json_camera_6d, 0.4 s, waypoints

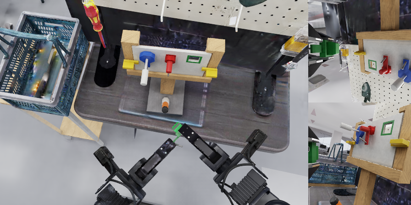R 81 74 667, -72 -67 19, 12 15 98, 33. L 41 112 664, 70 -72 1, -12 -13 -98, 28. Camera 857, 0 -33 -94
{"right": {"position": [0.081, 0.074, 0.667], "rotation": [0.684, -0.729, 0.022, 0.123, 0.145, 0.982], "gripper": 0.033}, "left": {"position": [0.041, 0.112, 0.664], "rotation": [-0.707, -0.683, 0.183, -0.125, -0.134, -0.983], "gripper": 0.028}}

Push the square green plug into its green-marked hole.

{"right": {"position": [0.084, 0.048, 0.657], "rotation": [0.694, -0.685, -0.222, 0.377, 0.083, 0.923], "gripper": 0.020}, "left": {"position": [0.017, 0.136, 0.665], "rotation": [-0.708, -0.682, 0.183, -0.118, -0.141, -0.983], "gripper": 0.028}}
